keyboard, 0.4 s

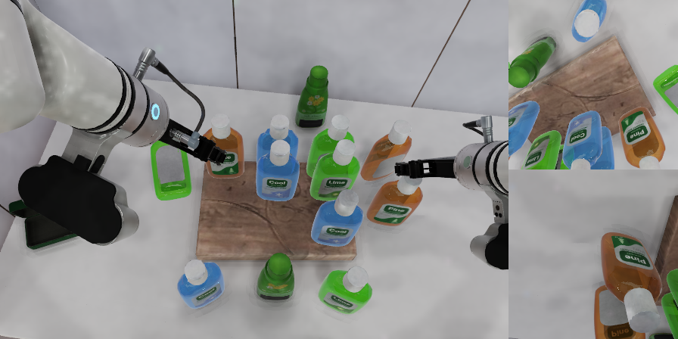R 254 552 306, -6 87 49, -99 0 -12, 57. L -73 448 279, 23 91 35, -86 2 51, 56. Camera 764, 0 88 48, 100 0 0

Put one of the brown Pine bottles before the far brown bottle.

R> r1 x1 L> a64 r1 s18
